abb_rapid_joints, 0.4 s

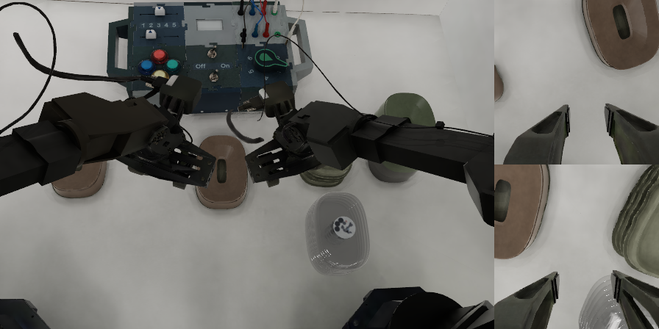R joints 32 9 39 -9 39 20, 277 -140 93, 9 -4 -100, 33 -94 7, 47. L joints -43 4 32 3 47 -25, 256 57 139, 10 -5 -99, -36 -93 1, 30. Camera 4 -2 767, 39 -9 -92, -4 -100 8
T_ROB_R: MoveAbsJ [32.2,8.9,39.1,-9.4,39.2,20.0], vmax, fine, tool0;
T_ROB_R: g_MoveTo 47.1;
T_ROB_L: MoveAbsJ [-43.5,4.4,31.7,2.9,46.7,-24.5], vmax, fine, tool0;
T_ROB_L: g_MoveTo 30.2;

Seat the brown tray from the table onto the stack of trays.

T_ROB_R: MoveAbsJ [45.2,19.2,30.1,-31.0,34.7,67.9], vmax, fine, tool0;
T_ROB_R: g_MoveTo 46.5;
T_ROB_L: MoveAbsJ [-40.1,0.3,44.0,21.5,32.9,-55.8], vmax, fine, tool0;
T_ROB_L: g_MoveTo 25.0;
